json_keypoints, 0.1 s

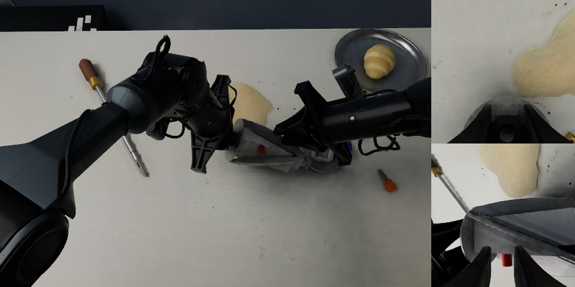R 383 -100 113, 20 74 -65, -37 -55 -75, 18. L 397 4 77, 15 -31 -94, 93 -27 24, 26. Camera 66 22 640, 49 -1 -87, -1 -100 0
{"right": {"points": [358.3, -188.0, 190.8, 389.6, -89.2, 127.5, 375.5, -110.1, 99.2]}, "left": {"points": [378.9, 40.7, 189.5, 418.5, -2.2, 82.2, 375.9, 10.1, 71.2]}}

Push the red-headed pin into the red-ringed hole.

{"right": {"points": [349.1, -187.0, 215.6, 375.6, -85.9, 145.1, 349.7, -141.3, 98.1]}, "left": {"points": [383.6, 51.6, 174.5, 414.0, 12.7, 64.7, 395.0, 17.1, 59.7]}}
